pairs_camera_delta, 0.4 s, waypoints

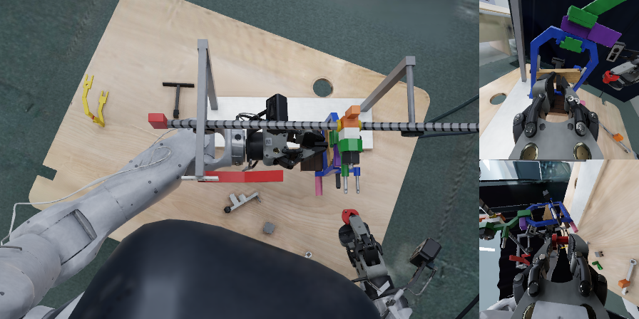R 217 121 897, -23 -87 44, 7 43 90, 30. L 159 -27 930, 100 -1 1, 2 90 -43, 8. Camera 1092, 0 -16 -99

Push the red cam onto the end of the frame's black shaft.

R: position x=+0 y=+0 z=+0 grip=-30 | L: position x=-1 y=+5 z=+14 rotation rx=+16.2 ry=-0.4 rz=+0.9 grip=-8
